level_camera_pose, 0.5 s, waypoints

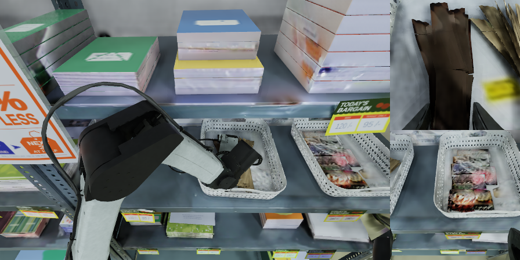R 431 328 186, -1 54 84, 100 4 -1, 98. L 88 530 422, 7 61 79, 99 5 -13, 35. Camera 557, -1 67 74, 100 2 0
R608582297499554584600504499098 L522633356507561579599505487035

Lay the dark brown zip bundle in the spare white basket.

L522633358506560580600502491060
